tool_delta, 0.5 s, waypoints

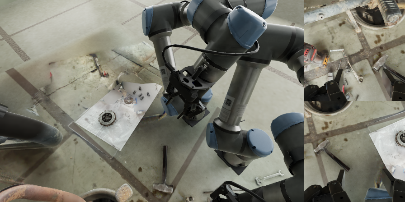R 78 451 237, -36 92 -15, -58 -10 81, 57. L 180 504 -70, -38 89 -24, -51 1 86, 60. Camera 941, 0 86 52, 100 0 0

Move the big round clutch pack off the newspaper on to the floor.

R523549591492472491501 L444568615480491582501
